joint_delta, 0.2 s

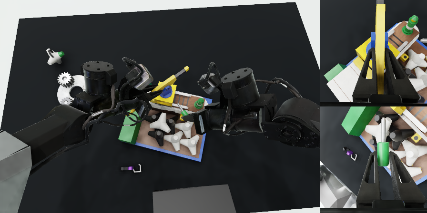R joints 42 93 -83 21 4 16, 358 -43 168, 26 62 -74, 39 -77 -51, 13. L joints -33 100 -80 -4 -21 30, 439 35 175, 40 -77 -49, -89 -46 1, 10. Camera 230 41 677, 30 -2 -95, -7 -100 0

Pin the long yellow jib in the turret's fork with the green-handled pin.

R500500500500500500487 L497497513488506501490
